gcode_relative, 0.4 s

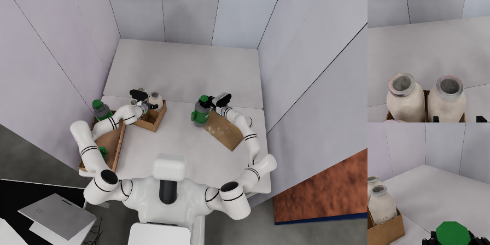R 579 -130 289, 65 59 -49, 67 -75 -1, 46. L 550 185 235, 67 -13 -73, -19 -98 -1, 63. Camera -128 -49 1354, 46 2 -89, 9 -100 2

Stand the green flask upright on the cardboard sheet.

T1 G91 G1 X30.8 Y-29.4 Z-9.6 A-0.3 B-0.1 C-3.8 S0.8
T2 G91 G1 X0.0 Y0.0 Z0.0 A0.0 B0.0 C0.0 S63.2
